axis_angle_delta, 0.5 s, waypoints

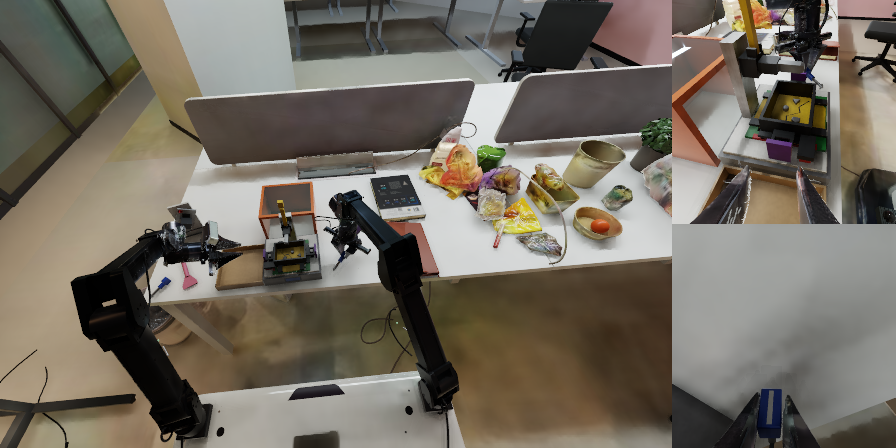R 432 -117 40, -8 9 -99, -65 -76 -2, 14. L 417 217 146, 22 -91 -35, -97 -23 -1, 33. Camera -89 -68 831, 64 -3 -77, -9 -100 -3

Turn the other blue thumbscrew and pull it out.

right position: -0.8 0.1 -1.8; rotation: 0.14 0.99 -0.06 2.4; gripper: 0.0
left position: 0.0 0.0 0.0; rotation: 0.08 -0.16 0.98 0.1; gripper: 3.4
